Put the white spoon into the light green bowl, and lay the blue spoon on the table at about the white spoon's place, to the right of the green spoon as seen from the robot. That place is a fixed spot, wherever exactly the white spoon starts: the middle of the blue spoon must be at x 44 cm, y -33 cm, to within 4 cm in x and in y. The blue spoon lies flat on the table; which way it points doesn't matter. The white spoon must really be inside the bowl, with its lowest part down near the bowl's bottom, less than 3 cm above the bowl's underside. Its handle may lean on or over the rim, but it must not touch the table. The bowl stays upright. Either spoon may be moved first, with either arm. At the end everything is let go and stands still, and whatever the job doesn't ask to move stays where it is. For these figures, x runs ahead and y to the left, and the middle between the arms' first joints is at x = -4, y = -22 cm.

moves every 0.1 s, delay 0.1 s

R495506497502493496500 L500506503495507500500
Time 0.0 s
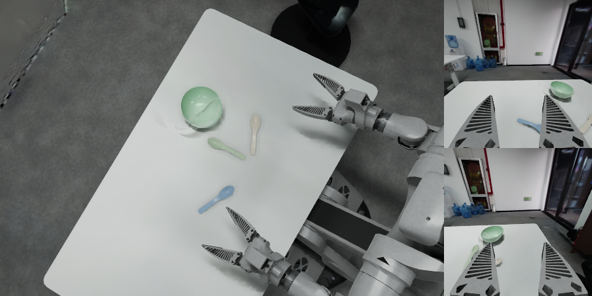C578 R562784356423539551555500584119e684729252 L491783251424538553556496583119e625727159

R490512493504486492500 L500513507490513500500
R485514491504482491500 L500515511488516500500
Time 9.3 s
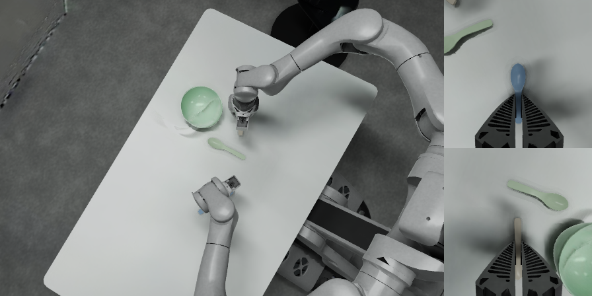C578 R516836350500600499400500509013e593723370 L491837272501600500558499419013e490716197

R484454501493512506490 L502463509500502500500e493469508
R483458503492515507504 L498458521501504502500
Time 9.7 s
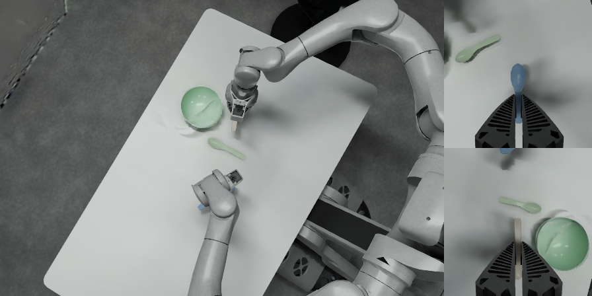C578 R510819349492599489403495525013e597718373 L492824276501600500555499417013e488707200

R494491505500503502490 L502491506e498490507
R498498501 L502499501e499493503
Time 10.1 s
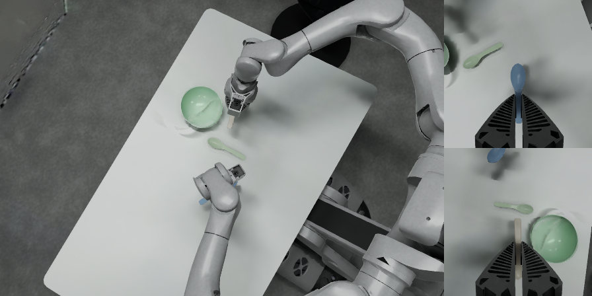C578 R509816350489599488405493530013e598716374 L493820279501600500554499416013e487704203

hold
R499500500500500500490
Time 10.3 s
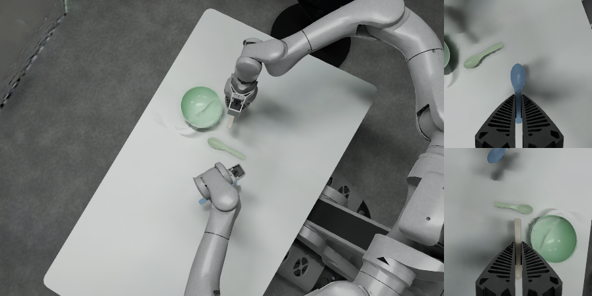C578 R508816350489599488405493530013e598716374 L493820279501600500554499416013e487704203

hold
R484499500497505502504
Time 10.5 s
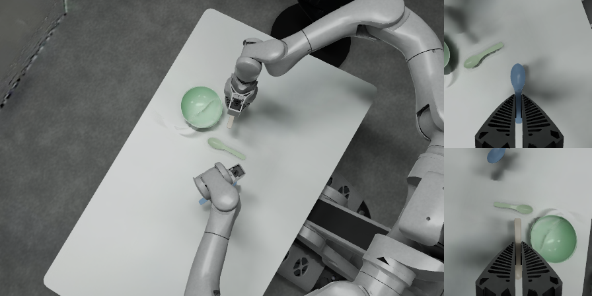C578 R508816349489599488405493530013e598716374 L493820279501600499554499416013e487704203

R469499500494510504500
R473502500495509504500
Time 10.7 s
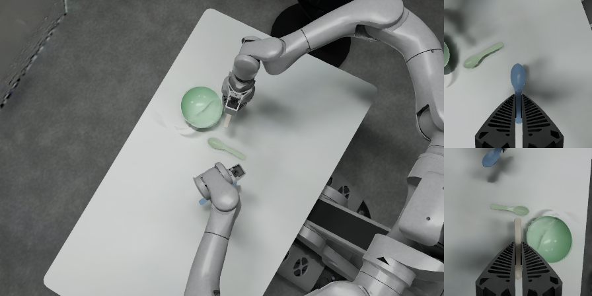C578 R501814350484598485408491537013e596717373 L493820279501600499554499416013e487704203

R474504499495508503490 Le498485505
R469503499494510504490 Le498482506
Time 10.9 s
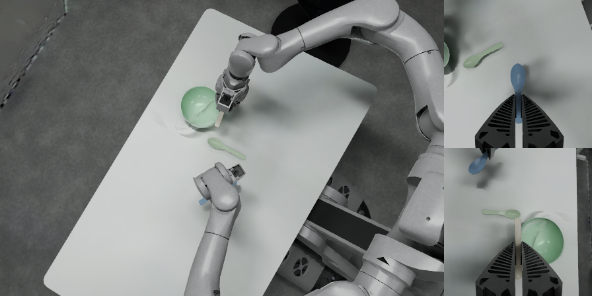C578 R496814350481597483410490542013e594719372 L495822277502600498554497416013e487702203

R470503499494510504504 L493494505
R472506499494510503500
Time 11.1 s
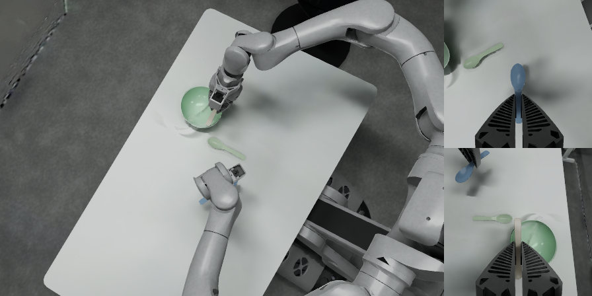C578 R491814350477595481413489547013e592720371 L493820279501600500554500416013e486700204

R468508500493511504500 L501502497
R472508499494510504490 L500502498e499482507
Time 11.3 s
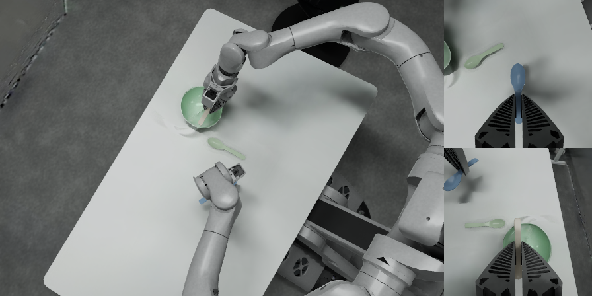C578 R484814350473594479417488554013e590722369 L493820279501600500554499416013e486700204

R479519497494509503490 Le499480508
R480529497494509503504 L494494505
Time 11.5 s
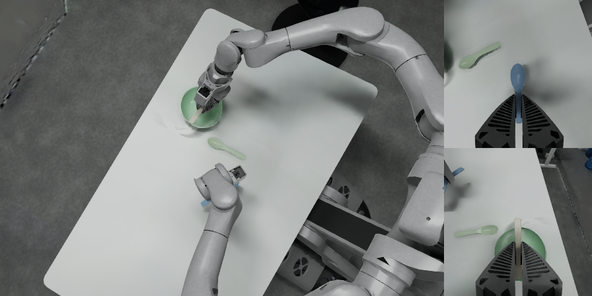C578 R478815350468592477421488560013e588725367 L493821278501600499554498416013e486698205

R489524498496505501500
R499520496498502500500 L502502498
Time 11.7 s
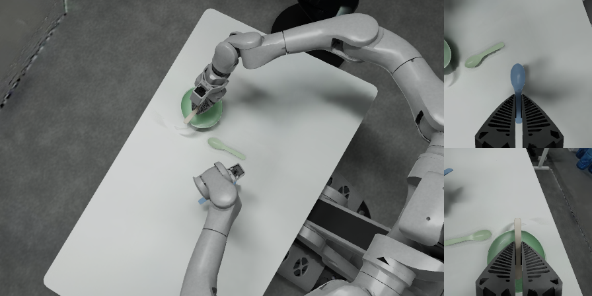C578 R474821350465590476425488566013e586729364 L492820279500600500554500416013e486696206

R501520497499501500490 L502502498e500487505
R502519498 L502501499e500485506
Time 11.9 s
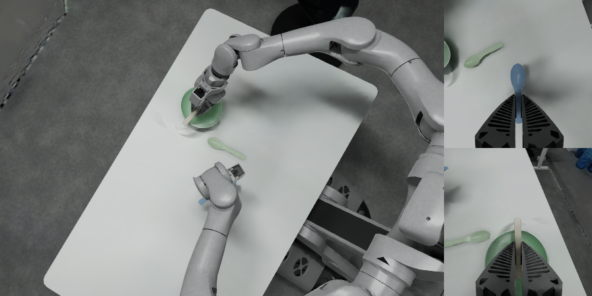C578 R474823350464590475426488566013e586730363 L493821278501600499554499416013e486695206

R501515498499501500504 L497496503
R501509499499501500516e502509496
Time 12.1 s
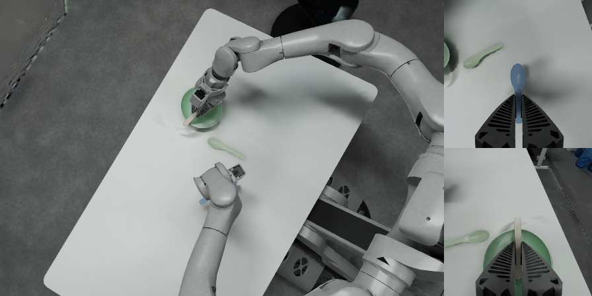C578 R474827350464590475426489567013e586732362 L492820279500600500554500416013e486693207

R502504499500500500516 L501502499
R505495500500500499511 L501502499
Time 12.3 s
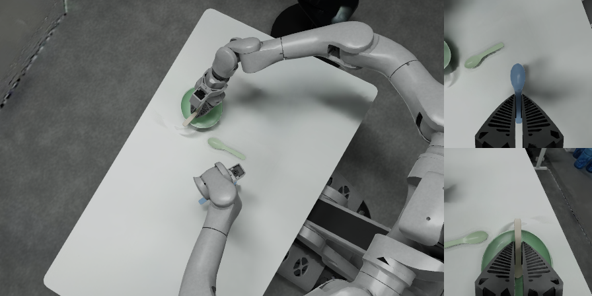C578 R473827350463589475427488567021e586733362 L492820279500600500554499416013e486693207

R506485501 Le500490504
R509473507500500500540 Le500490504
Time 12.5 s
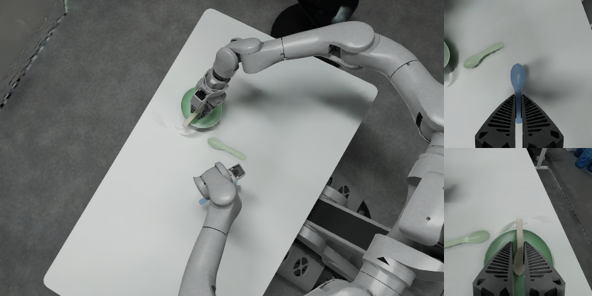C578 R474826350464590475427489567026e587733362 L493821278501600499554499416013e486692208

R514468511500500500540 L497497502
R514473512500501500540
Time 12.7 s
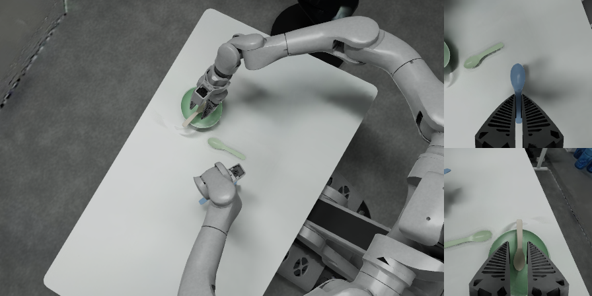C578 R476820350464590475426489567053e589730365 L493820279501600500554499416013e486691209

R519480516500501500540 L505502511500502500500
R526486519500500500540 L509502523500503500500
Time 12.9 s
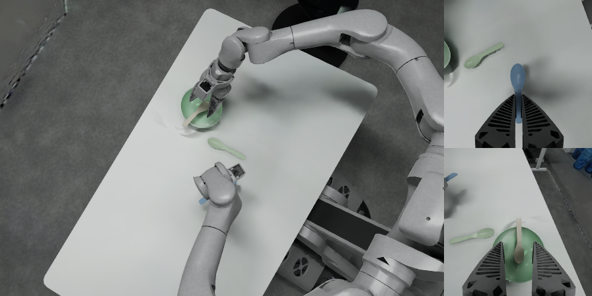C578 R480814353463590475427489567090e594727369 L493820280500600500553499415013e486691211

R528488522500500500530 L511502528500503500500
R528490522500500500515 L512503528500503500500
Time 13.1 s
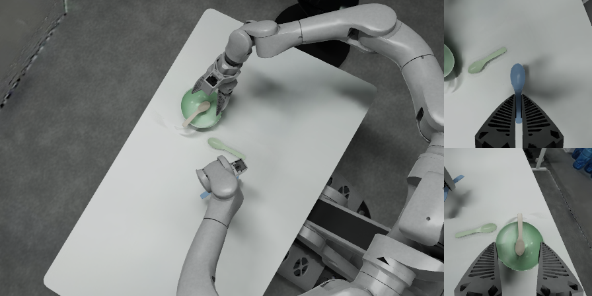C578 R484813357463590475427489567109e598726371 L494820285500600500551500414013e486691214

R529491523500500500506 L512504529500503500500
R529493522e528500507 L512504528499503500500
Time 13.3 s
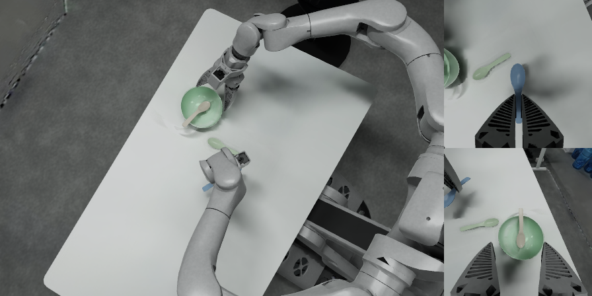C578 R490811361463590475427489567118e603725373 L496820291500600501549500413013e486692220

R530494522e528501506 L512503528499503500500e506498535
R534500521 L512503530499504500500e508497535
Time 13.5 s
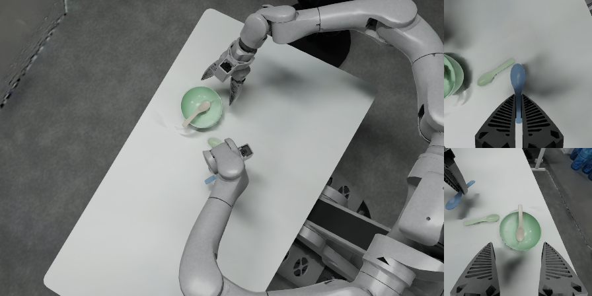C578 R494808365463589475427488567118e608724375 L499821297500600500548500412013e487692226

R532499521 L510502531500504500500
R529495521 L512502532500504500500
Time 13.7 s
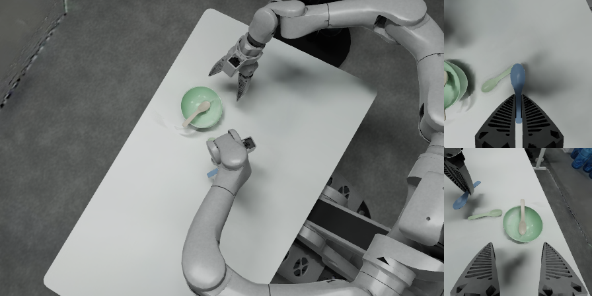C578 R501808369463589475427489567118e614724376 L500821303500600500546500411013e489692232

R529493520 L514503533500504500500
R525493518 L513503529500504500500
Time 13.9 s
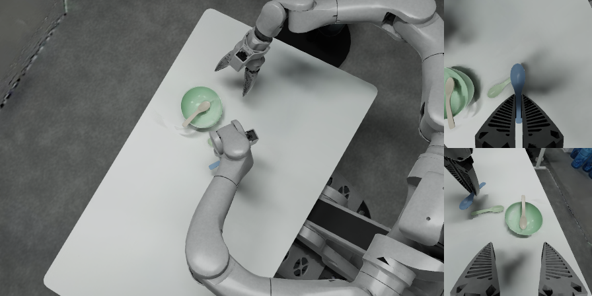C578 R506806373463589475427489567118e619722376 L502821309500600500544500410013e491693238

R522491517 L513504529499504500500
R521488516 L512504532499504500500e518499534
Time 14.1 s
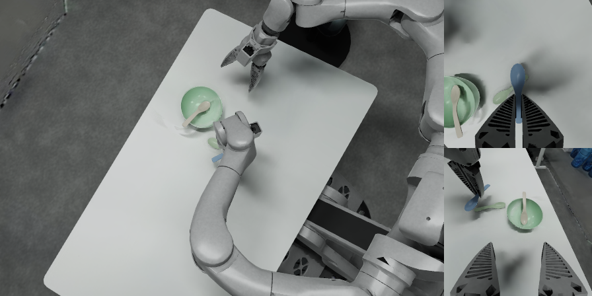C578 R511805376463590474427489567118e623721377 L505822315500600500541500409013e493694244

R517488514 L511504530500504500500e518497531
R515487512 L511504531500504500500
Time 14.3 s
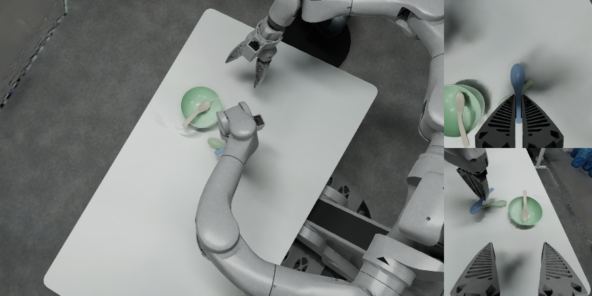C578 R515803379463590474427489567118e626720377 L507823321501600499539499408013e496694250

R514486511 L511505534500505501500
R512487510 L511506529500504501500
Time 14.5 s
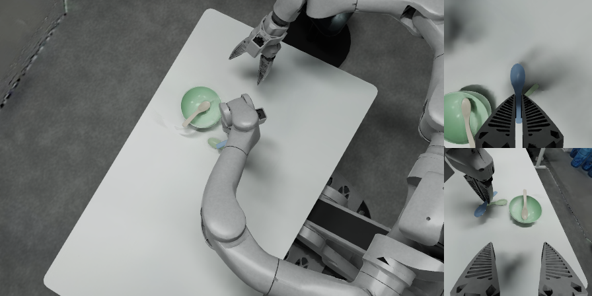C578 R518800381464590474427489567118e628719377 L509823327501600499537499407013e500695255

R511486509 L511511528501504500500
R511485508 L511516530500505500500
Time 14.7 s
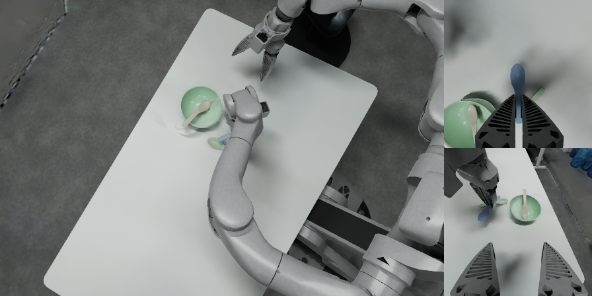C578 R520798383463590475427489567118e630717377 L511825333500600500534500406013e504696261

R508487507 L511516525500504500500e528508526
R508487507 L508520513e521508518
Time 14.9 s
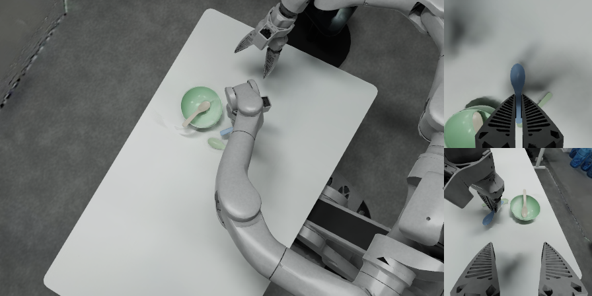C578 R522795384463590475427489567118e632716377 L514829339501600499531499405013e510699266

R509485507 L502523507501502501500
R510485508 L500521503
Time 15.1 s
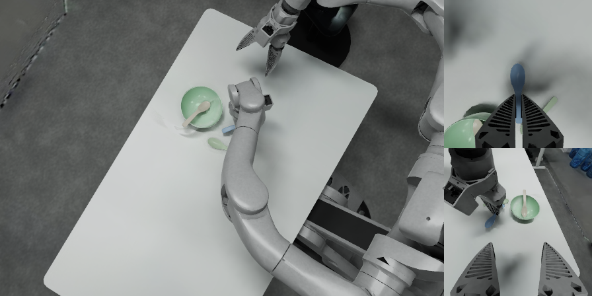C578 R523793385464590475427489567118e633715377 L514832341500600500530500405013e512701268

R509486508 L500516501500502500500
R506491505 L499511501
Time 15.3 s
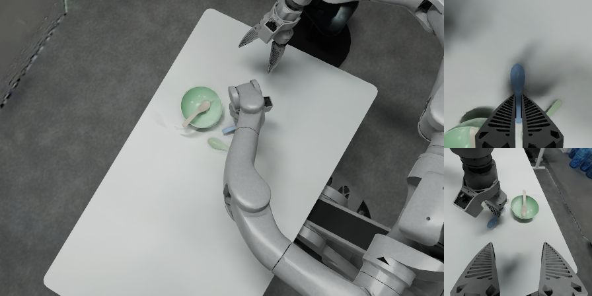C578 R526789387464590475427489567118e635714377 L514836341501600500529500404013e514704269

R502496502 L499508501
L499504501500500501517
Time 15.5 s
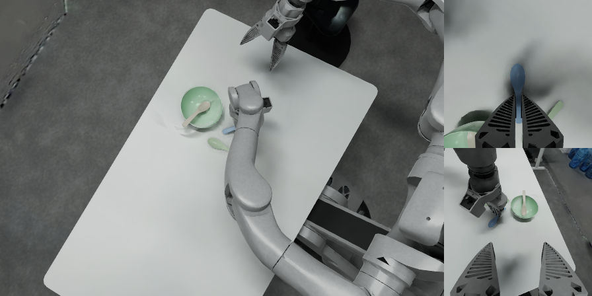C578 R526788387463590475427489567118e635714377 L515838341501600500529499404013e515705270

L498502501500500501516
L497493500500500501512
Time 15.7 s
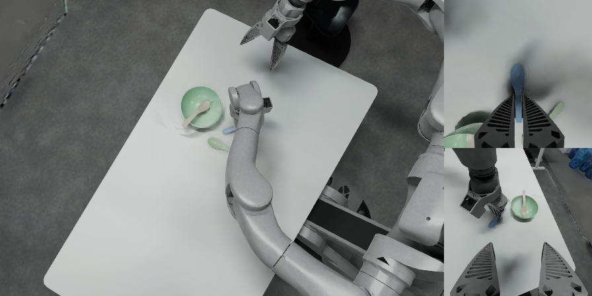C578 R526788387463590475427489567118e635714377 L515838341501600500529499404026e515705270

L497485500
L496472500
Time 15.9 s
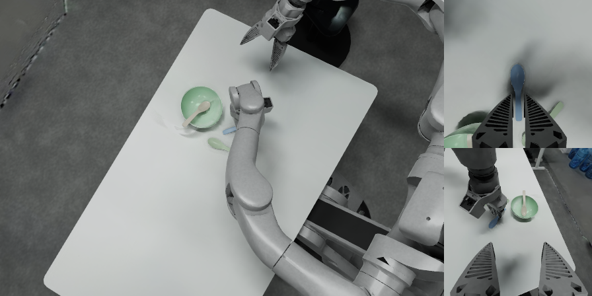C578 R526788387463590475427489567118e635714377 L515836341501600499528499404028e514703269

L496464501
L495475501
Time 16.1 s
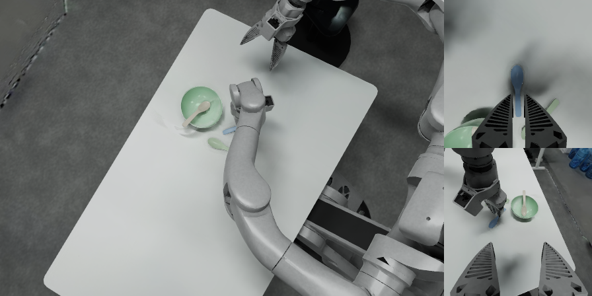C578 R526788387463590475427489567118e635714377 L516829341501600499528499404028e513700269

L495475501501499501540e499475499
L497472499500499500540e499472498
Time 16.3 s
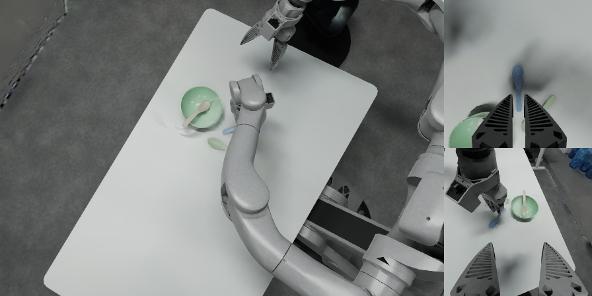C578 R526788387463590475427489567118e635714377 L516826341501600499528499404037e512696268

L492468502501500502540
Re500494501 L494481501500500502540
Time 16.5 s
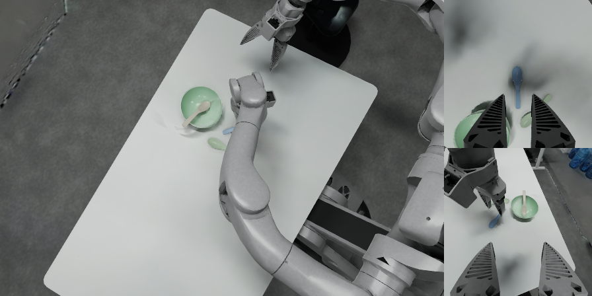C578 R526788387463590475427489567118e635713377 L515819341501600500528499404075e512691268

Re500493501 L496485500500499501540
R496494502 L497485500500499500528
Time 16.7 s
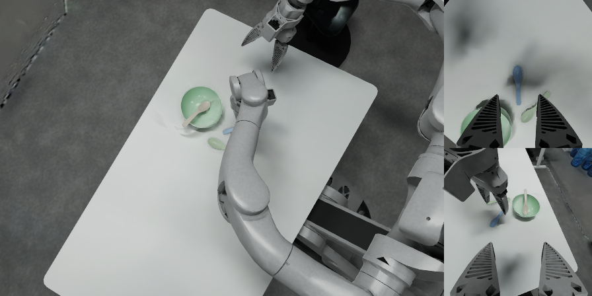C578 R527789387464590475426489567118e635713377 L515817341501600499528499404100e511689267

L497485500500499500513
R502504499 L497488500e505483501
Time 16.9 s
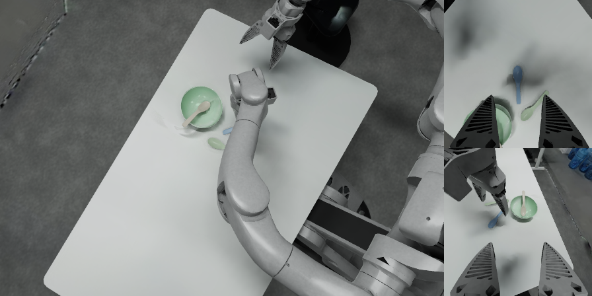C578 R526787388463590475426488567118e635712377 L515814341501600499528499404119e511687267

R502503499 L498490500e506483502
L496489503
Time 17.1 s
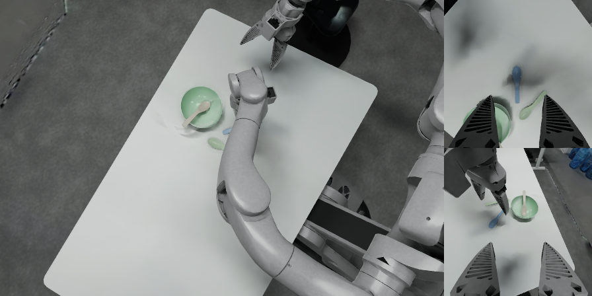C578 R526788387464590475426489567118e635712377 L515813340502600499529498404119e512685267

L497492502
L498494500
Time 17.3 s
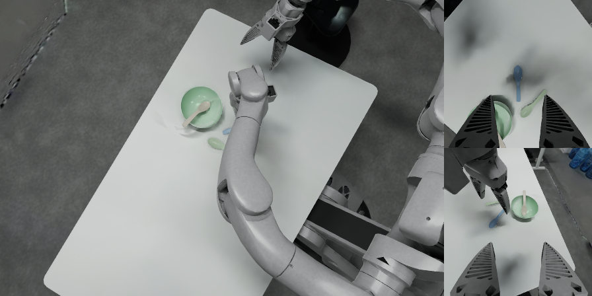C578 R526788387463590475426489567118e635712377 L514810341501600499529499404119e513683267

L499494499
L499493500
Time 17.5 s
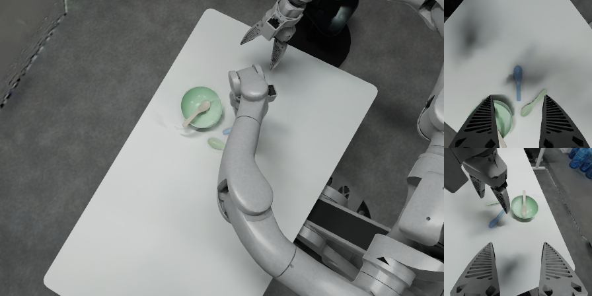C578 R526788387463590475426489567118e635712377 L514809341501600499528499404119e513682267

L499495500e506489502
L499498500e506490502
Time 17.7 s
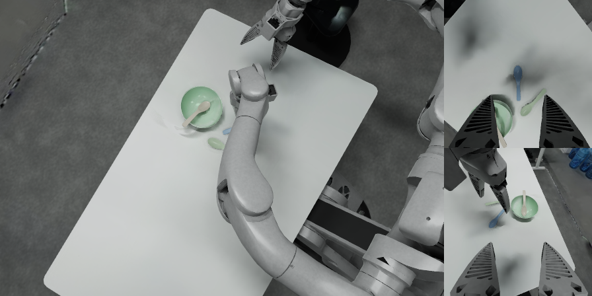C578 R526788387463590475426489567118e635712377 L515809340502600499529498404119e513681267

L497497502
L497499501
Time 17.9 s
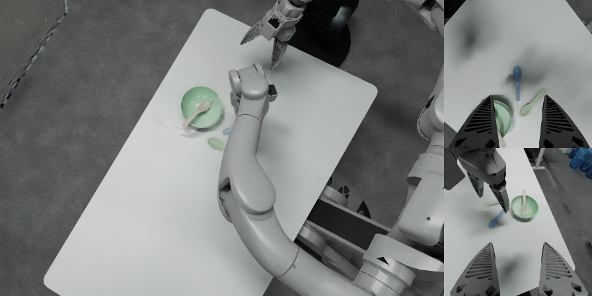C578 R526788387463590475426489567118e635712377 L515808341501600499529499404119e514680267

L497500500
L498500500
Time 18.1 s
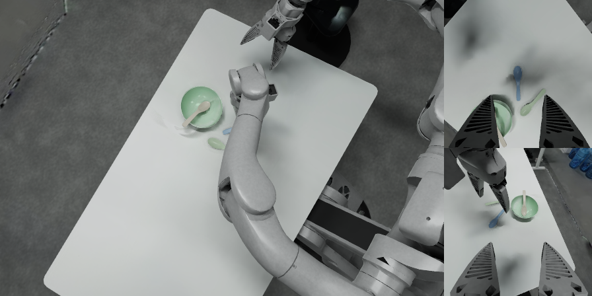C578 R526788387463590475426489567118e635712377 L515808341501600499529499404119e514680267

hold
hold
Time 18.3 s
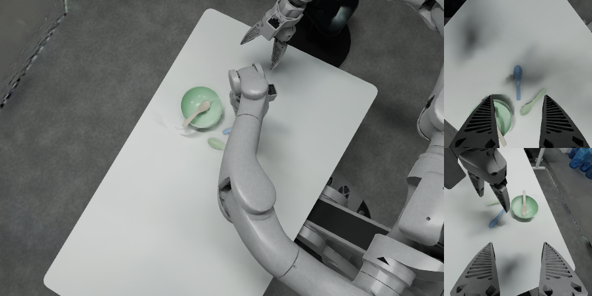C578 R526788387463590475426489567118e635712377 L514808341501600499529499404119e514680267

hold
hold
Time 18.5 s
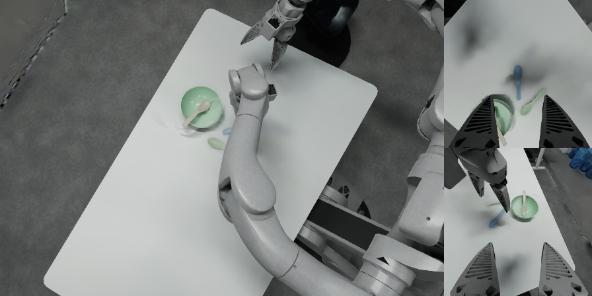C578 R526788387463590475426489567118e635712377 L514808341501600499529499404119e514680267

hold
hold
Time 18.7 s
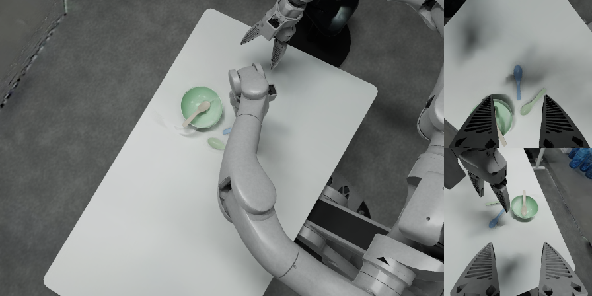C578 R526788387463590475426489567118e635712377 L514808341501600499529499404119e514680267

hold
hold
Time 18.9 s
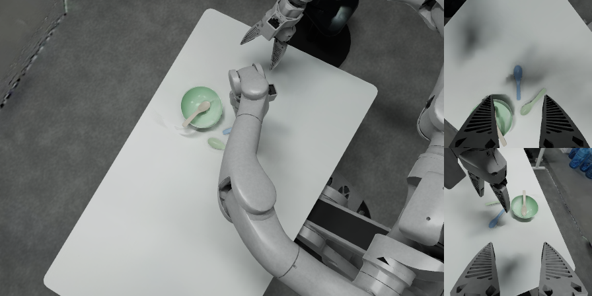C578 R526788387463590475426489567118e635712377 L514808341501600499529499404119e514680267

hold
hold
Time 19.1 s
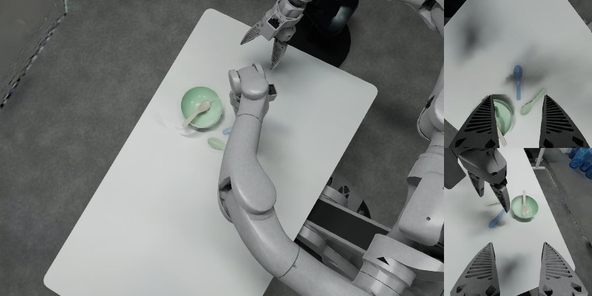C578 R526788387463590475426489567118e635712377 L514808341501600499529499404119e514680267

hold
hold
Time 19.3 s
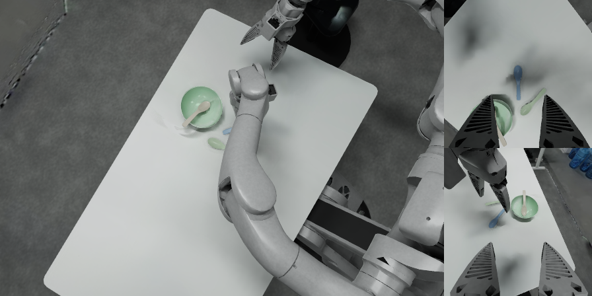C578 R526788387463590475426489567118e635712377 L514808341501600499529499404119e514680267

hold
hold
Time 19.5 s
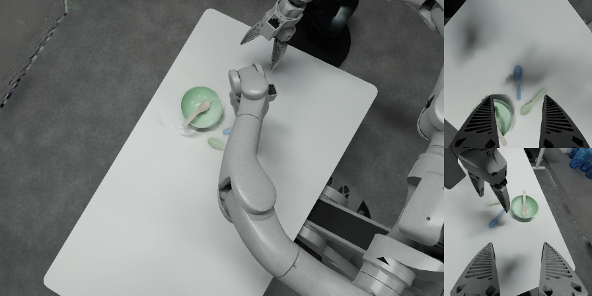C578 R526788387463590475426489567118e635712377 L514808341501600499529499404119e514680267

done
